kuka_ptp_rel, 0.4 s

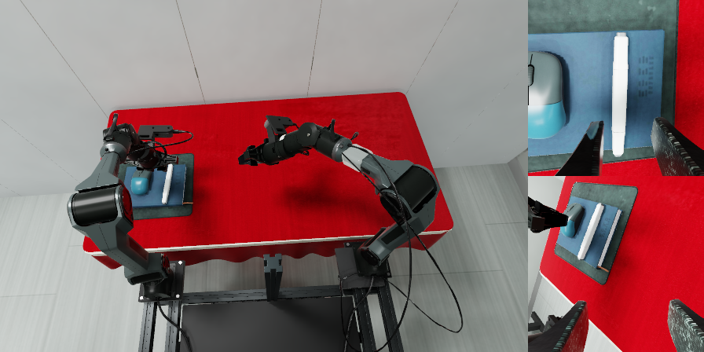R joints 37 91 -64 47 37 -12, 274 18 220, 22 70 -68, 34 -71 -62, 59. L joints 6 94 -63 -7 57 17, 328 315 131, 16 -2 -99, -11 -99 0, 36. Camera -185 8 992, 46 -3 -89, -10 -100 -2

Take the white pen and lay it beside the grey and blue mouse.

R: GRIP(59.6)
L: PTP_REL {A1 0.14, A2 -0.12, A3 0.19, A4 -0.01, A5 0.07, A6 -0.19}
